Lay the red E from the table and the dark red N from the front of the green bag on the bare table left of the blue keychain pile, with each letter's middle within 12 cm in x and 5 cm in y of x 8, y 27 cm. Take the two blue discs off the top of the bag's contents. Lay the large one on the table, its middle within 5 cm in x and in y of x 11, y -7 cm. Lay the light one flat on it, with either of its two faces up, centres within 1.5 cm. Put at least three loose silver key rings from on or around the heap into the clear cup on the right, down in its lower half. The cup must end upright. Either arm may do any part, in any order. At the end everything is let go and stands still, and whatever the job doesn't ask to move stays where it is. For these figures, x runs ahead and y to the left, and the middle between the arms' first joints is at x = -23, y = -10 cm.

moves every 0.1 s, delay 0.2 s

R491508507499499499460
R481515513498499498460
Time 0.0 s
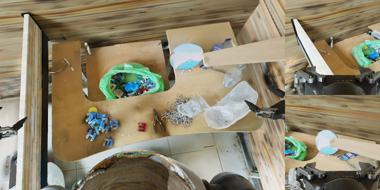C570 R600665312463556574588497547103e609640170 L381669294527558577594501466104e393638153

R465525520496497497460e522481518
R457531526496496496461e530474528
R450537524494495496473
R450537524494495496486
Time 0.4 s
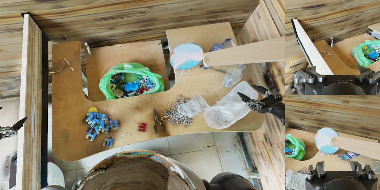C570 R592672320465560572588495547056e614637176 L381669294527558577594501466104e393638153

R448535522494494496500e533478557
R448535519494495496500e532471566
R447538511490493492500
R445538505487491489500
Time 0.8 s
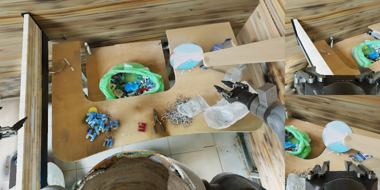C570 R573687331465567565585494552036e628629197 L381669294527558577594501466104e393638153

R444532497485489487500
R445530488483488486500
R450530482483488485500
R459531482483488481500e447427621
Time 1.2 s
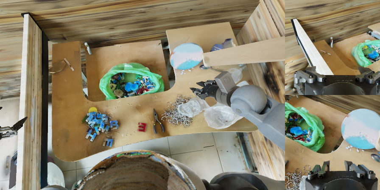C570 R550702332469583546577494563036e634615235 L381669294527558577594501466104e393638153

R468530483484487482500e435441603
R480530485484489484500
R488529487486491486500
R491527489488492488500e429474549
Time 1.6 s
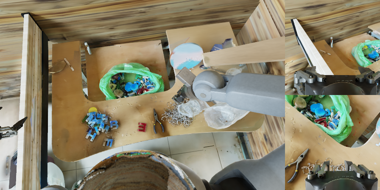C570 R533714324484597518564496577036e616593278 L381669294527558577594501466104e393638153

R498516495493496493500e456483526
R502504503
R502500503
R500499500
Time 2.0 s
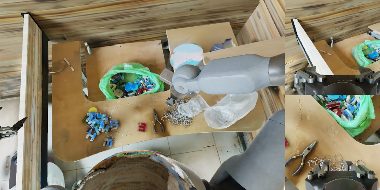C570 R530723319496600503556500583036e595584296 L381669294527558577594501466104e393638153

hold
hold
hold
hold
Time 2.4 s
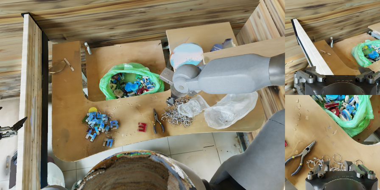C570 R530723320496600503557500582036e594584296 L381669294527558577594501466104e393638153

R500512503500498500500
R499524505500497500500
R500527503e476503516
R500522502e472496514
R502514502
R501510502
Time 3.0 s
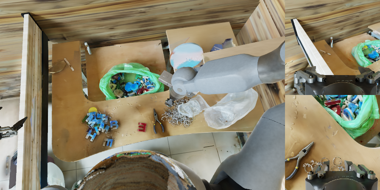C570 R530731321495600503554500584036e589586300 L381669294527558577594501466104e393638153

R500507500e479492506
R500505500e473486506
R502502502500499499478
R501501501500500499478
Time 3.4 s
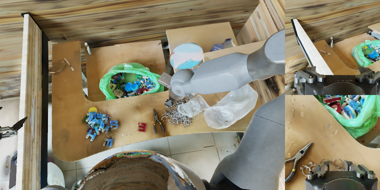C570 R530735321495600503555500584036e583585303 L381669294527558577594501466104e393638153

R501500501500500500485
R500500500500500500491
R501501500500500500491
R501501500500500500491
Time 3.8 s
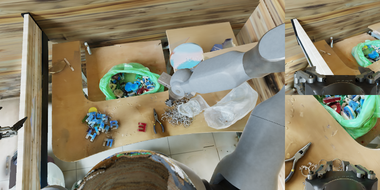C570 R530735321496600503554500584024e579583304 L381669294527558577594501466104e393638153

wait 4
R495495504 L509506510498497500460
R489490507 L518512519495495501460
R488477509e480475495 L537517531492494501461e471467515
R490467508e478464489 L544521539491492501481e454438529
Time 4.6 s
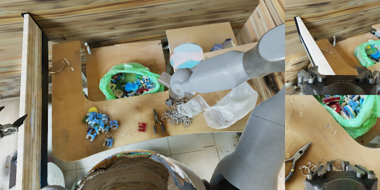C570 R529734322496600502555500584024e579582303 L381671296523561576596501471084e391636155

R500458510503503500490 L551531538487491502493
R506455508503506501490 L553533537486490502500e438461576
R518457509503510502490 L558533536485488502500e437480601
R527461512503513503490e511464465 L562535535484487502500e442494629
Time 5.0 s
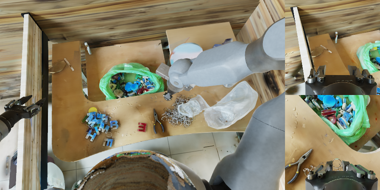C570 R527723326495600504556500583024e574572300 L394677310513568572598499482056e378623164

R540476513505518503490e512472469 L569536529483490502500e456501641
R547486516507520503490 L575538523483494502500e474503647
R550495511505521504490 L578536509484498501500e493505632
R548497513505520504490 L566526499488503501500
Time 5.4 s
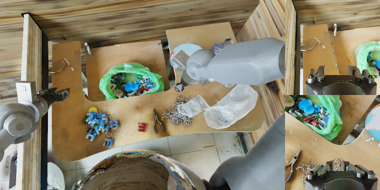C570 R541708332493599512574497567024e582559285 L417689324501581559600499499056e359618208

R548498514506520504490 L558520490491503501500
R549498515506520504490 L558520484491503500500
R549498515506520504490e526505479 L558520475490503500500
R550497517506520503490 L555520472491502501500e535493567
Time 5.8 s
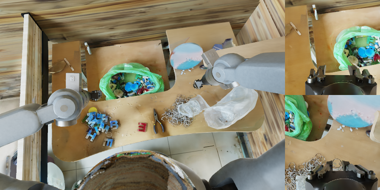C570 R561707337493597522590497543024e596560276 L445700322501590544600500498056e363619251

R550498517505519503490 L553520467492503500500e539490562
R550498518506518504490 L548518465493503501500
R551500519504511502490e524515483 L547519462493502501500
R550501518501503500490e519515489 L549520460492503500500e555500550
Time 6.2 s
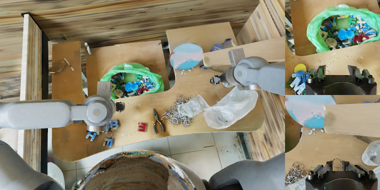C570 R582707343496595531599499516024e606564268 L467708309502595532600500495056e378619277

R548500520 L545522465492503500500e556496544
R547501519 L540522474494503502500
R537502514 L532524483495502501500
R528502510 L525524490496502500500
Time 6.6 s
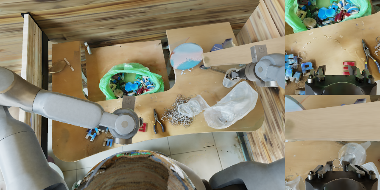C570 R602708349496594534599500511024e613569264 L487716293502598522600500491056e398620295

R513500506 L512514497e520499509
R504500502 L504505500e511492505
L499500503
R498499500
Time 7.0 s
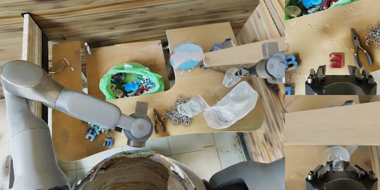C570 R612708352497594534600499510024e614571265 L495724288502599517599500488056e410624301

R498499500
R498499500
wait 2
R499510503 L501510502
R498520506 L501521504500499500500
R499527506 L500523504
R500528508 L500519504e507504503
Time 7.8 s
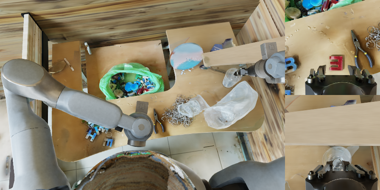C570 R611711353497594534599500510024e614573266 L495726290502598518599500488056e411624302

R501526507 L500513502e507500503
R501524507 L498509501
R501514505 L499506501
R501504502 L500505500
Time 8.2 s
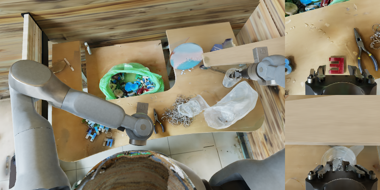C570 R610722355497594533599500510024e614579273 L495733290502599517599500489056e413626302

R501499502501501500514 L500503500500500500470
R501499502501501500509 L500501500500500500470
R500499501500500500506 L500500500500500500480
L500500500500500500491
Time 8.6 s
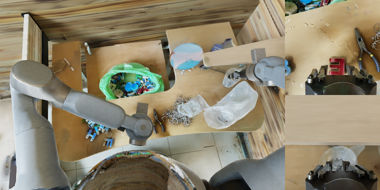C570 R611724356497594534600500510029e614582275 L495735291502598517599500489042e413627302

L500500500500500500491
L500500500500500500491
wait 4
R500487498 L498486501
R501474496 L495471502
R499464494 L478463511
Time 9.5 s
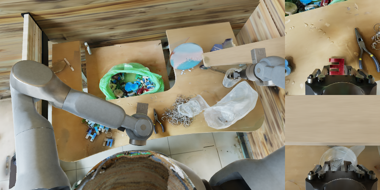C570 R611723356497594533600500510032e614581274 L495734291502599517599500489036e412626302

R497461491 L462464518
R480468488 L448471518501498500490
R464478485 L443476513501496500490
R448492479 L436487502500493500490
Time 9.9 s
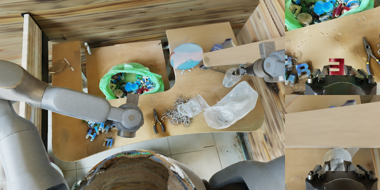C570 R610709354497594534600499509032e614572267 L484721296502598517599500490036e398616295

R443500478 L436495496500491500490e443497437
R438505477497500501516 L435499492499491500490e448501430
R440507477495501501516 L435499492499491500490
R441511476491503500511 L435499494500490500490
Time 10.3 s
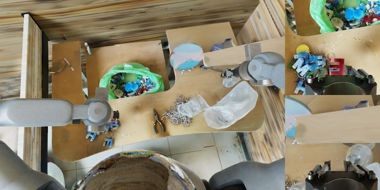C570 R590705348498594534600500508034e610566265 L457717299499598518600500500036e374611272

R443514476488504499500 L436499494500489500490
R443515478488504499500e478510535 L438502493500490499490
R445516477488504499500e482517534 L439505493500490499490
R453523480489503500500 L447513489500493500490
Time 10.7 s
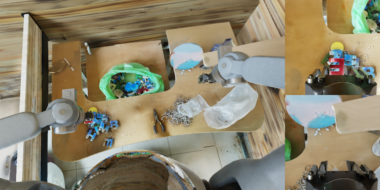C570 R567709340499598521600500501047e601566277 L430717297497598517599501514036e359613240

R463528486491503500500 L456519488
R478531491494503500500e524558519 L467521485
R485529494497502502500 L473521486
R495516498 L486512492
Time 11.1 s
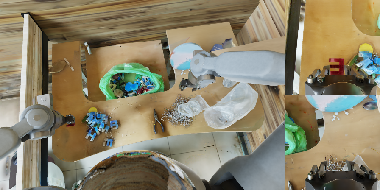C570 R549718332501600507600499496047e600578288 L409722294496598518598500521036e357618215

R499505500e501508503 L496504496
Re503505500
hold
R502501500
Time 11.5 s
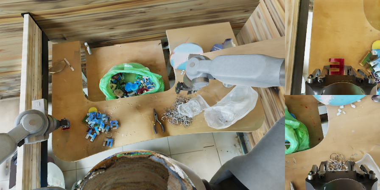C570 R546724331500600505600500495047e601586292 L404726291496598517598501522036e358619209

hold
R502512501 L501506500
R502522502 L500513500
R501524501e504526507 L499515499
R501520501e508528504 L499513499
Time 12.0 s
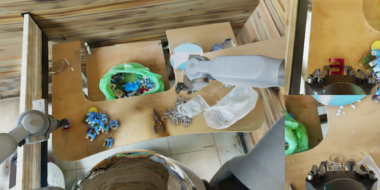C570 R546727332500600506600500496047e602589292 L405728291496598518598500521036e357619210

R499514500 L499509499
R499509500 L499507499
R500506502 L499506500
R499505501e509517497 L499505500
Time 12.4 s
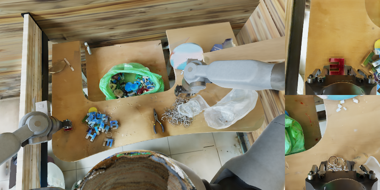C570 R547734332500600505600500495047e603597294 L404732291496598517598500522036e357618213

R499502501500500500467e509515496 L499503499500500500514
R499501499499501500467 L499501499500500500514
R501501499499500500477 L499501500500500500511
R500501499500500500492 L499501500
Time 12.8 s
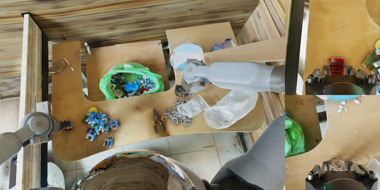C570 R546735333500600506600500495031e605600294 L404734291496598517598500521042e357618214

R500501499500500500492 L499500499
R500501498500500500492
hold
hold
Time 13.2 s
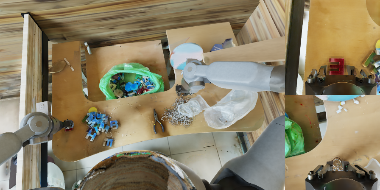C570 R546735333500600506600500495023e605600294 L404734291496598517598500521049e357618214

hold
R500496505 L501485502
R500490512 L501470504
R500477515 L514464520501504500491
R499465516e511495489 L525466530501509500491
R499455514503499500490e517494482 L536475542501513500494
R499451509503499501490 L541485547501514500500
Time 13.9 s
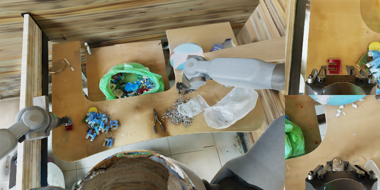C570 R547730335501600504600499495023e606598292 L407723294497599516598500518044e357618216

R511453509506498501490 L542489550501515500500
R525458511508496501490 L542489549501515500500
R539474510509496501490 L546491546501514501500
R547487510511496501490 L549493542501513501500
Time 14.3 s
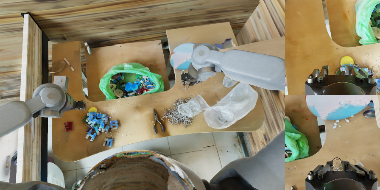C570 R551712339500600510600500498023e614596282 L425717312501599517600500497041e361612243

R550496507510496501490 L555498533500510500500e536480564
R549496507510495501490 L558501527500508500500e542481561
R549497510510496501490 L559503523501507500500
R549498511509497501490e511492461 L560504521501507500500
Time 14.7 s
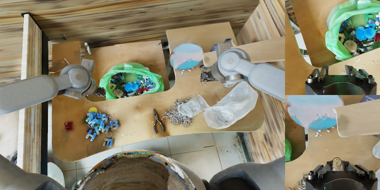C570 R571707343499597524600500505023e627600262 L448715326503599517598500479041e374606270

R551498515505498501490 L562506519500507500500
R556497519503500500490 L563506520500507500500e553500542
R558497521502502499490 L553513520500505500500e549505535
R551500519e495485503 L545520519500503500500
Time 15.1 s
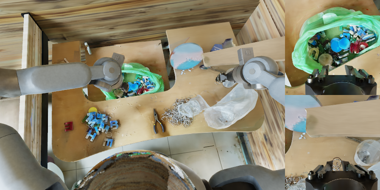C570 R590708346495594533599501511023e632599249 L474717334505598516595500468041e393604290

R541499516e494484508 L530526515
R532498514 L522526513
R516498508 L509516508
R507498505e497494503 L503505503
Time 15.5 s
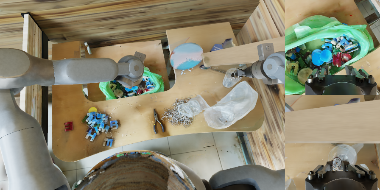C570 R608709351496594533599501510023e630594249 L490725340506599516593500464041e409608301

R500497503e498494503 L500500502
R500497502
R500498502
R500497503
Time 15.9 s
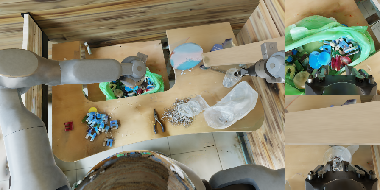C570 R611709352497594533600500510023e630592251 L492728341506599516593500464041e412611302

R500498502
R500498502
hold
hold
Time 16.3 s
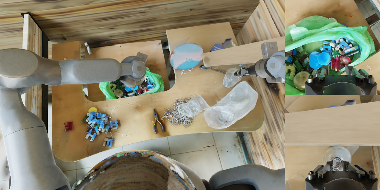C570 R611709353497594533600500510023e629592251 L492728341506599516593500465041e412611302

hold
R500510503 L500511502500502500500
R500520505 L499522504500504500500
R500528503e487490528 L498525502
R501529503e484489532 L500521502
R503528502 L501515502
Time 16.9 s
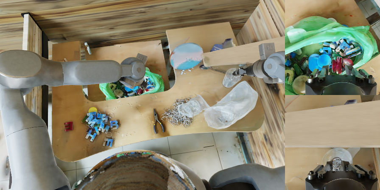C570 R610713355496594535600501509023e628592255 L491733342506598516592500462041e412614302

R503527501 L500511500
R500515501500500499514 L500505500500500500460
R500505500500500499509e496497507 L501502499500500500460
R500501500500500500506e496496504 L501500500500500500472
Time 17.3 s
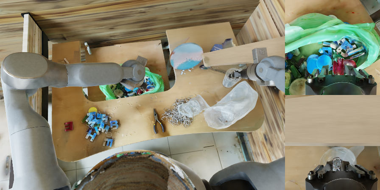C570 R611723356497594534600500509024e624591264 L491739343506599516592500462035e414617303

R500501498 L501500499500501500492
R500501498 L501500499500501500491
L501500499500500500491
R500486496 L502491497
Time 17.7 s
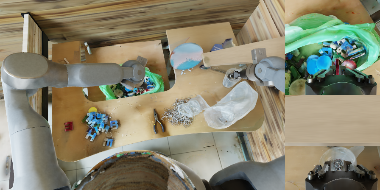C570 R611724356497594534600500509031e623590265 L491739343506598516592500461009e414617303

R500471494 L503482495
R496459494 L504475495
R493456491e493467482 L502474495
R470469487e486464494 L499469494
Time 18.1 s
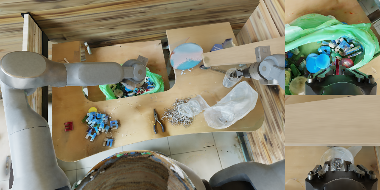C570 R611716355497594534600500509031e624587261 L492735342506599516592500462009e413615303

R453482483 L497464494
R437496477 L488461493501501501491
R433500480e484485516 L481460491501502502491
R429501485497498501522e477485527 L468472488503504506491
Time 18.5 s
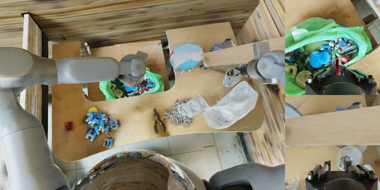C570 R598705350498594535600499508031e620576258 L491722339506599516592501462009e409607300

R431503486495498501522 L459484487506506510491
R432502492496497502515 L454494482506507512491e487475485
R432502494495497502500 L455496481505507512491e489475485
R433502496495498501500 L455495483505506511491
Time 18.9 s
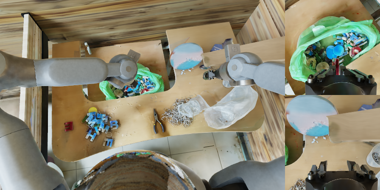C570 R571705346496595531600502509051e612571268 L476712336497597522589513457009e401598295

R433502498496498501500 L454496483505506511492
R434502498496499501500e473512535 L454497482505506511492e490481484
R435502499496499501500e477518533 L455498482505506511492e493478485
R432502499496498502500 L454498482505507512492
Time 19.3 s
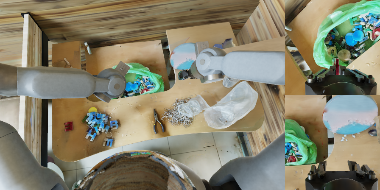C570 R543705344493597525599504511052e598570284 L457710330483593531582531452009e396590289

R433501500496498502500 L454500481505507513492
R433501500496499502500e507586535 L455502479506507513492
R431502498495500503500e496592534 L456503478506507514492e505489499
R432508498495500504500 L456505477505507514492e513488504
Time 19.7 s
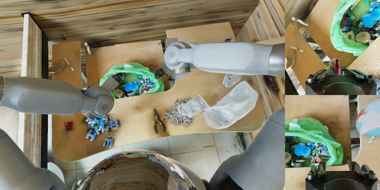C570 R516705344492598519599505513052e591584297 L437710325470585542569550448009e393585284

R434513500495500504500 L456503480506508515492
R456527503497500501500e467547518 L455506478506507515492
R474539505 L458509476505507514492
R490548504 L465516480502505509492e511516516
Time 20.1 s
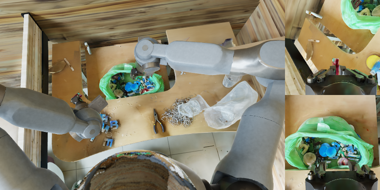C570 R490709345488598514599510513052e584612309 L418710319458572555551569449009e395584285

R495548505 L472522484500503505492e513516516
R500543505e492527500 L480520493501501503492
R500537504e493523500 L484520495
R499520501 L493511499
